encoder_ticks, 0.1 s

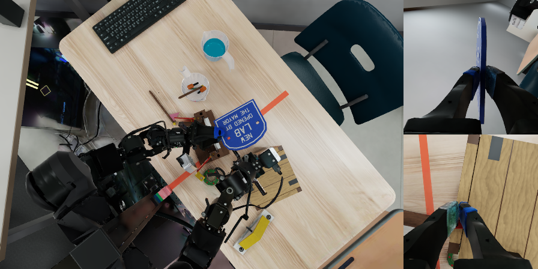R joints 22 6 -25 91 5 -29 -76, 369 -92 171, 55 -4 -84, -7 -100 -1, 0. L joints 4 -8 16 84 52 26 -37, 328 26 292, 73 -53 43, 12 -52 -84, 5. Camera 251 21 1074, 4 5 -100, 78 -62 0
2297,2120,1769,3083,2110,1712,1187,0,2092,1952,2225,3002,2637,2344,1626,5

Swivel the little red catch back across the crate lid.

2321,2131,1772,3106,2105,1714,1119,0,2092,1952,2225,3002,2637,2344,1626,0
